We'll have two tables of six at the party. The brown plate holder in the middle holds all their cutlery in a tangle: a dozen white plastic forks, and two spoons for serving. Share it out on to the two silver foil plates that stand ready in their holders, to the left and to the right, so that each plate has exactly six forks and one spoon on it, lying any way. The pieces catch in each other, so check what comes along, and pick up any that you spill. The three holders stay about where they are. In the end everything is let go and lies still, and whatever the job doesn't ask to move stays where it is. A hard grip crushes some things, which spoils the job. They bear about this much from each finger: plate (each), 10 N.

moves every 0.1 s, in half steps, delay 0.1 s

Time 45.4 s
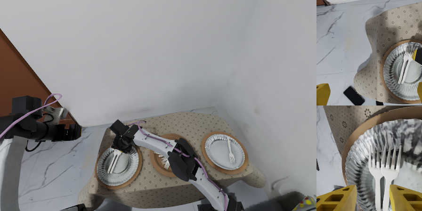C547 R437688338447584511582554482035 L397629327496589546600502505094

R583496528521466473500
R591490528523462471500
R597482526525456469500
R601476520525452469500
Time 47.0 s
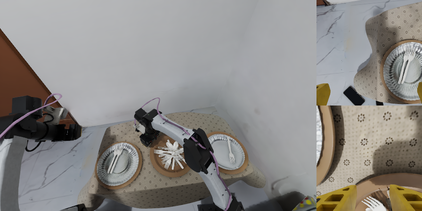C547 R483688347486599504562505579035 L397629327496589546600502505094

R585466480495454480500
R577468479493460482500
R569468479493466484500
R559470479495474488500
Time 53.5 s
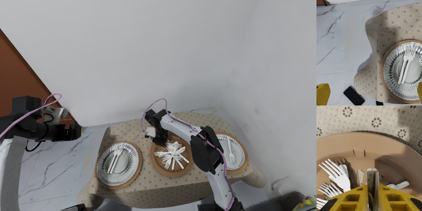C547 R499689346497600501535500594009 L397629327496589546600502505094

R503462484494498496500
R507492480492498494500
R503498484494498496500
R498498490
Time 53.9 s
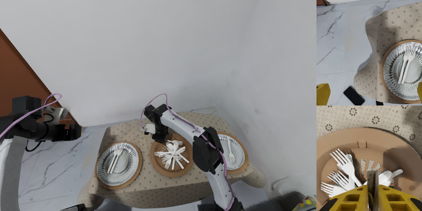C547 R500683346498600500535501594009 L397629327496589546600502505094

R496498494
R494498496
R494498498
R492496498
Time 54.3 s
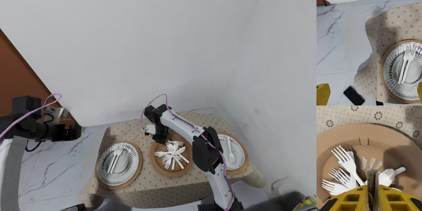C547 R501683345500600498535502594009 L397629327496589546600502505094

R492494500
R494494500
R496496500
hold
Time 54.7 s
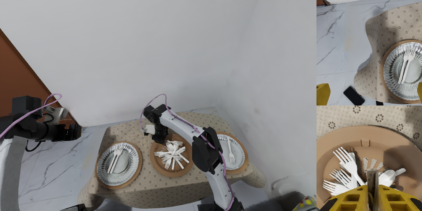C547 R500683345499600498534502594009 L397629327496589546600502505094

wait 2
R530500501500512500500
R560502503502522502500
R580500504502530502500
R592484512508536506500
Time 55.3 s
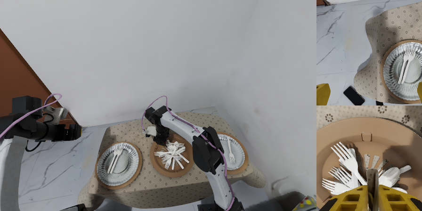C547 R506687342502600494539505592009 L397629327496589546600502505094

R587474522514540509500
R579478518514538509500
R579484516512538507500
R583490514512538507500
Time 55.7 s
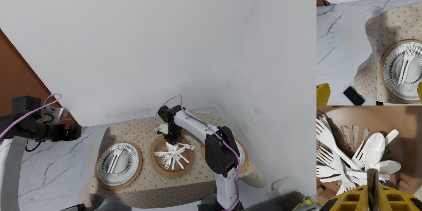C547 R520685344500600497555503584009 L397629327496589546600502505094

R581490514512536507500
R585488514512538505500
R585486516512538505500
R584488512512536505500
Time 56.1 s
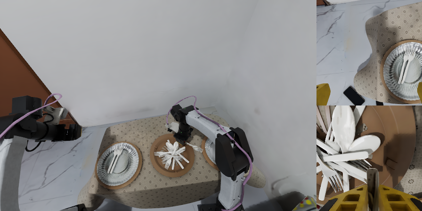C547 R534685345499600499569502573009 L397629327496589546600502505094

R586490510510536504500
R588490510510536504500
R584492510510536504500
R586492508510536502500
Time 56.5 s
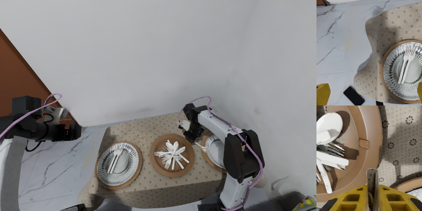C547 R548685346498600501581501559009 L397629327496589546600502505094

R586492508510536502500
R582492508510536502500
R586492508510536502500
R588492506510536502500
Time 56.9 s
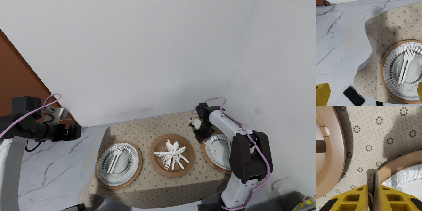C547 R560686347498600502589501546009 L397629327496589546600502505094

R584492504510534502500
R586492504510536502500
R586492504510536502500
R584492506510534502500
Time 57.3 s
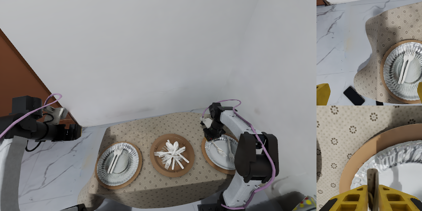C547 R576686347498600504596501528009 L397629327496589546600502505094

R586496506510536502500
R586500508510536502500
R584502512510536500500
R577522513510536500500
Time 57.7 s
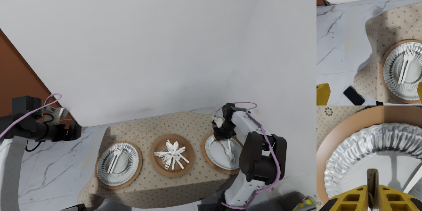C547 R588686346498600506599501512009 L397629327496589546600502505094

R573542517508536500500
R563552515508534502500
R544554510506526502500
R526552505506516500500
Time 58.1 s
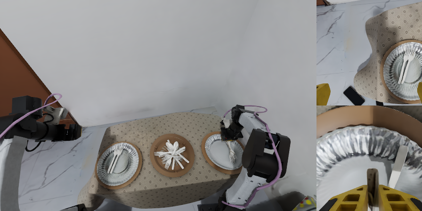C547 R598691348499600508600501496009 L397629327496589546600502505094

R512538507504510500500
R508530506504508500500
R508520506504506500514
R506518500504506500513
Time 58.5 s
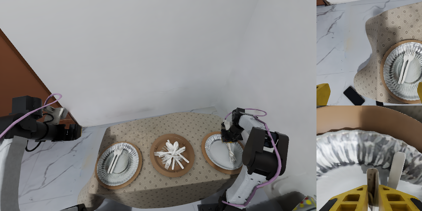C547 R600696348500600509600501493012 L397629327496589546600502505094

R504470498502506500509
R504424498
R504424498
R506440500504506500500
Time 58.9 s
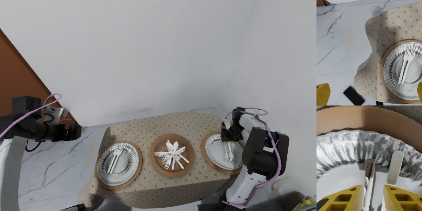C547 R600693349500600509600501493022 L397629327496589546600502505094

R501470488
R501484488
R504484494
R504484498506504500500
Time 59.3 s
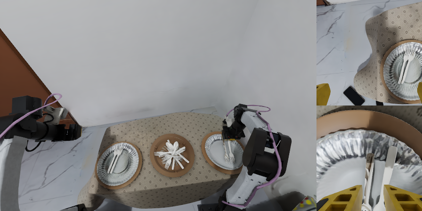C547 R600689348499600508600502492022 L397629327496589546600502505094

R504484500506504498500
R506486500506504498500
R504494500
hold
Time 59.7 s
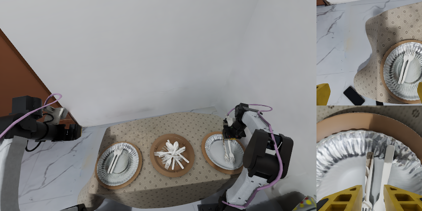C547 R600687349500599511600501491022 L397629327496589546600502505094

R502504500
R500504500
R500506500
R500504500
R500504500
hold
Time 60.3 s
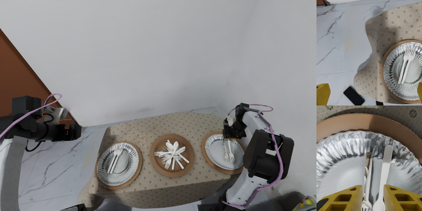C547 R601686349500599511600501490022 L397629327496589546600502505094

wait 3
R488502499498494500500
R458500502496478500500
R412496502496456500500
R360490500494430498500
R323482484494408496500
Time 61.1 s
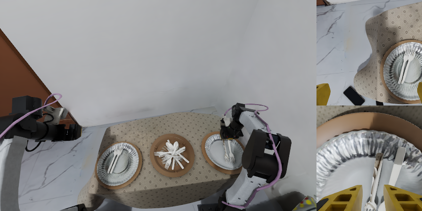C547 R590688349498600509600502506022 L397629327496589546600502505094

R305474465494394496500
R308476440492386494500
R319480418490382492500
R338484401490384492500
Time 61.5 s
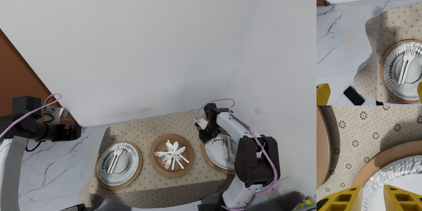C547 R561684345495600506585501553022 L397629327496589546600502505094

R366486396490390490500
R398486399492404490500
R430490415494422490500
R463494438494446492500
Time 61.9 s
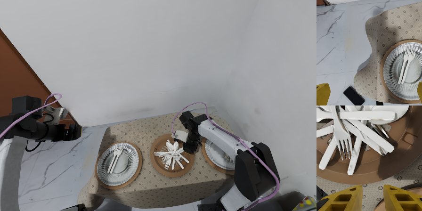C547 R536683330495600501544502590022 L397629327496589546600502505094

R490496466496468492500
R503496484498484494500
R507496488498490494500
R507496488498492494500
